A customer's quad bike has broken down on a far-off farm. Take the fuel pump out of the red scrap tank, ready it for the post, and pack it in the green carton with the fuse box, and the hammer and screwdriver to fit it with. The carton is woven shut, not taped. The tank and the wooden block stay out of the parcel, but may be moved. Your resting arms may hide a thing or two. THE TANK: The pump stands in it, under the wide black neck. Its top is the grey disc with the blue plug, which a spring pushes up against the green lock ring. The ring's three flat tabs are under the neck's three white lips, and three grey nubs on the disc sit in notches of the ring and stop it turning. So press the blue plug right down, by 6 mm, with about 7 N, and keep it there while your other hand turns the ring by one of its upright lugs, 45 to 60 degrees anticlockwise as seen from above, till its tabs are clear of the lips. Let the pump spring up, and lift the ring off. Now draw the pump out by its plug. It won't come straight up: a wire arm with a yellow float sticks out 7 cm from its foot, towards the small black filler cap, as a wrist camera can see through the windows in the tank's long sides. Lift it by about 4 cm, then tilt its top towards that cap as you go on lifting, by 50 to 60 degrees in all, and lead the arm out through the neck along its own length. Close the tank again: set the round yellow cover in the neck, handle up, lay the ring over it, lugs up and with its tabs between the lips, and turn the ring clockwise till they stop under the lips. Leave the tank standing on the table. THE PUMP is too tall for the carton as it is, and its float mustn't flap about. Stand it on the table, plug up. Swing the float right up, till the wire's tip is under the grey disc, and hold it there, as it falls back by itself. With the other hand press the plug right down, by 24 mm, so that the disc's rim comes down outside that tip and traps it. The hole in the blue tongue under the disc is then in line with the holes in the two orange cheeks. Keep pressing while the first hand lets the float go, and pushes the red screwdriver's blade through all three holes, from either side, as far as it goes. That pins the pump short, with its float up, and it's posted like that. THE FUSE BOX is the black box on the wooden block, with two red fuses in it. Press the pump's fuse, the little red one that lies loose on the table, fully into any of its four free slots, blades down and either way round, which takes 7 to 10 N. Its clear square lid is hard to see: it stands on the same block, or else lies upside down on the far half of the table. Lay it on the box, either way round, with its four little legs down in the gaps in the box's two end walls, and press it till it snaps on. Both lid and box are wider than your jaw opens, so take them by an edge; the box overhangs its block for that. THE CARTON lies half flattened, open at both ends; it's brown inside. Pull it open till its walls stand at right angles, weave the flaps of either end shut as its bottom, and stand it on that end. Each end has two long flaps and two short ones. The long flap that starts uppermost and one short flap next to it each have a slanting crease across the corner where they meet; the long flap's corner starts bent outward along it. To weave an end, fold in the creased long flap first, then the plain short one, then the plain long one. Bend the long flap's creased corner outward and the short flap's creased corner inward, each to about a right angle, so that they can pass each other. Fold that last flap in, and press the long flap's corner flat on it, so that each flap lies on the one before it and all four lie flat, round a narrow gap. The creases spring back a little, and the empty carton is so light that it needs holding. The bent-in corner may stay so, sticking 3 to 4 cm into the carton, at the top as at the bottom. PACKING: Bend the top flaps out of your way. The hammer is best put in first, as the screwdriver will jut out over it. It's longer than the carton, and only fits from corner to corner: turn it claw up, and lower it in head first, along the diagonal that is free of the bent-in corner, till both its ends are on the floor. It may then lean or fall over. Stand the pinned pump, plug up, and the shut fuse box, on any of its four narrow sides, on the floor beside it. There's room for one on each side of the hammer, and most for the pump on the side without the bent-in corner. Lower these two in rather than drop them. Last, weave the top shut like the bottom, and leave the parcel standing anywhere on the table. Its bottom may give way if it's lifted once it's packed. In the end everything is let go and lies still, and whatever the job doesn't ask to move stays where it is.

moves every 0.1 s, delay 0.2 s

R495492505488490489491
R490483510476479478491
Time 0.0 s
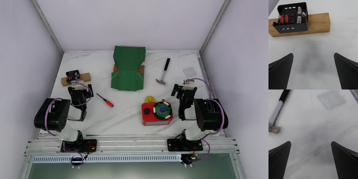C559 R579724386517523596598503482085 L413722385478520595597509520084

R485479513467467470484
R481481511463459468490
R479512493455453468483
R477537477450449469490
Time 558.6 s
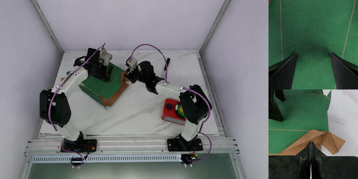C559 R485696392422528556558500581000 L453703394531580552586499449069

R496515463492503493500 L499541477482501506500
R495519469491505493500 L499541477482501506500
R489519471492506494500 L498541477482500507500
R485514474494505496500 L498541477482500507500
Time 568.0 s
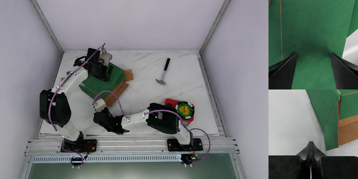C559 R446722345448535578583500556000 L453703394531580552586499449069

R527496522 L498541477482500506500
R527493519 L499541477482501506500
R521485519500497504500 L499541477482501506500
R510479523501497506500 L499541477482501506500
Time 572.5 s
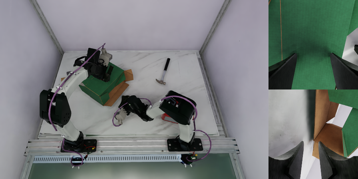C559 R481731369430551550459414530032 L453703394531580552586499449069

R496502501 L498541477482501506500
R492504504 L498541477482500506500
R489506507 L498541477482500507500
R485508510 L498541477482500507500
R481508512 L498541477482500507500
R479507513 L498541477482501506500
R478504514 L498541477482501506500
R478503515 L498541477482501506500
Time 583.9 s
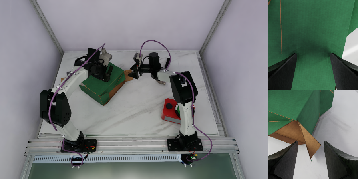C559 R491713412405522523525506597053 L453703394531580552586499449069

R499500489489495504490 L498541477482501506500
R500500489489494504493 L498541477482501506500
R501499489489492505488 L498541477482500507500
R501499488489491505493 L498541477482500507500
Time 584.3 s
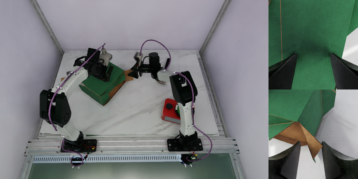C559 R490713411405522522526515596042 L453703394531580552586499449069

R502498487488489505489 L498541477482500507500
R503499488488489505493 L498541477482501506500
R504499488487490505489 L498541477482501506500
R505500488487491504493 L498541477482501506500
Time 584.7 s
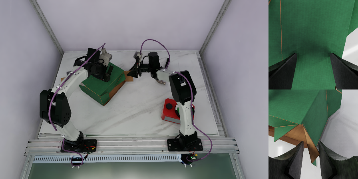C559 R489713410403519515519523595030 L453703394531580552586499449069

R505501488489492503490 L498541477482500507500
R505500489491493502494 L498541477482500507500
R505500490493495502491 L498541477482500507500
R505500491495496501494 L498541477482501506500
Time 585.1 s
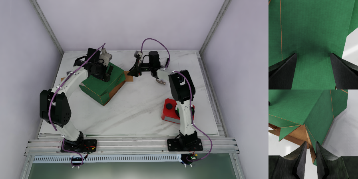C559 R489712409402516509514530594018 L453703394531580552586499449069

R505500493496496501493 L498541477482501506500
R505500493496496501500 L498541477482501506500
R505500493496496501500 L498541477482500506500
R505501494497497501500 L498541477482500507500
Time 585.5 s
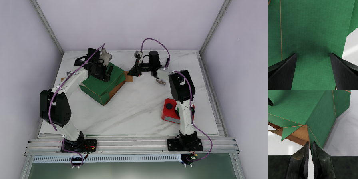C559 R489712408402516507512533594008 L453703394531580552586499449069

R505501494497497501500 L498541477482500507500
R505501494497497501500 L498541477482501507500
R505501494497497501500 L498541477482501506500
R505501494497497501500 L498541477482501506500
R505501493497497501500 L498541477482500506500
R505501494497497501500 L498541477482500507500
R504501494497498500500 L498541477482500507500
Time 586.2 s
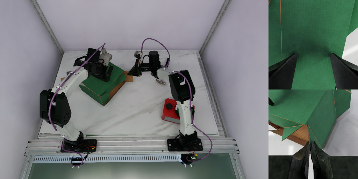C559 R489712408401516507511533594007 L454703394531580552586499449069

R503501495497498500500 L497541477482500507500
R502501495 L496541477482500507500
R502501496 L496541477482500507500
R502501496 L496541477482500507500
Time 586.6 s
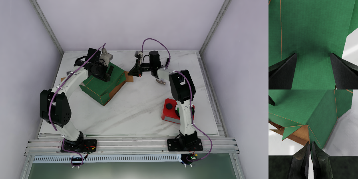C559 R489712407401515505510534594007 L454703394532580552586499449069

R502501496 L496541477482500507500
R502501496 L496541477482500507500
R502501496 L496541477482500507500
R502501496 L496541477482500507500
R501501496 L496541477482500506500
R501501497 L495541478482500506500
R500501498 L495541478482500507500
R500501498 L495541478482500507500
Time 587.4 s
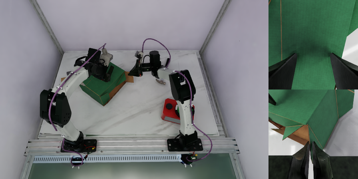C559 R490712407401515504509535593007 L454703394532580551586499449069

L495541478482500507500
L495541478482500506500
R502500499501502499500 L495541478482500506500
R503500498503503498500 L495541478482500507500
R504500498505505497500 L495541478482500507500
R505500497507507496500 L495541478482500507500
R505500497511511494500 L495541478482500507500
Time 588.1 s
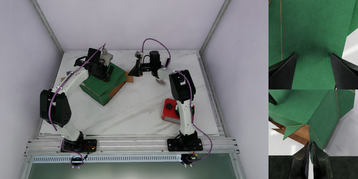C559 R490712407401515504509535593007 L454703394532580551586499449069

R504499499515514493500 L495541478482499506500
R502497502520517492500 L495541478482499506500
R501492506525520491500 L495541478482500506500
R498488508529521491500 L495541478482500507500
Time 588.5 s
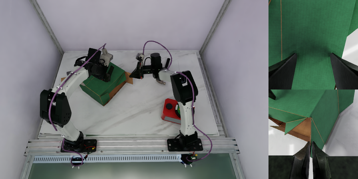C559 R492714404402519509515533593005 L454703394532580551586499449069

R498486509530521491500 L495541478483500507500
R498486510531520492500 L495541478482499507500
R498487511532520492500 L495541478482499506500
R498487511533520492500 L495541478482500506500
